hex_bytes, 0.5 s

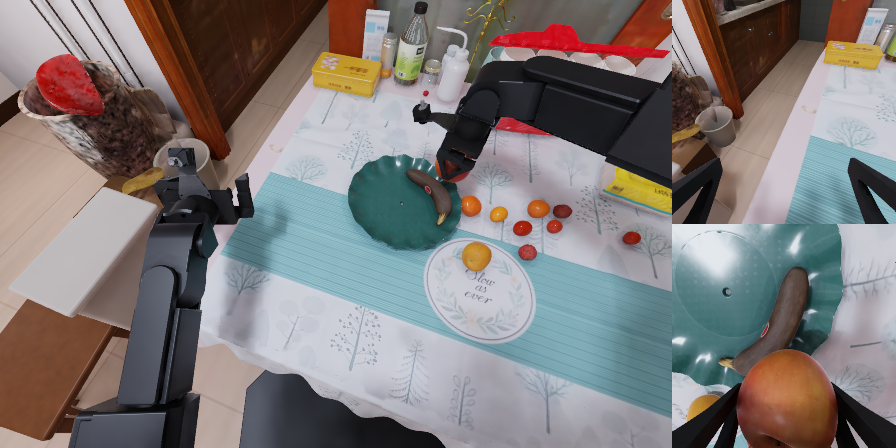R 237 462 408, -1 100 -1, 49 1 87, 64. L -213 428 341, -1 34 94, 100 0 1, 99. Base. Camera 568, 0 87 50, 100 0 0

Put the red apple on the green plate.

C406199467E682D43C6F980080080080080080002F800800800
